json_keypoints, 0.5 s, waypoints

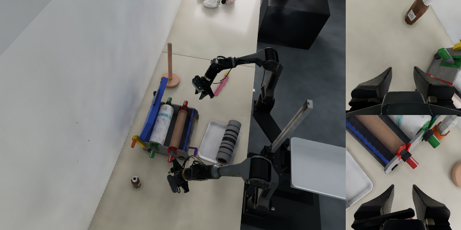R 375 -207 148, 26 20 -94, 69 -72 4, 36. L 410 275 85, 52 -8 -85, 58 -70 42, 44. Camera 316 639 1234, 13 -52 -84, -97 -25 0
{"right": {"points": [344.0, -231.0, 260.8, 355.8, -186.5, 146.5, 394.5, -226.7, 148.6]}, "left": {"points": [347.6, 284.9, 187.1, 428.4, 253.1, 98.4, 391.6, 297.5, 71.7]}}

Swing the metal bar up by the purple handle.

{"right": {"points": [323.3, -192.2, 273.6, 343.1, -142.4, 162.6, 353.3, -197.0, 154.2]}, "left": {"points": [327.4, 272.1, 158.3, 406.9, 235.9, 70.1, 401.2, 299.0, 62.1]}}
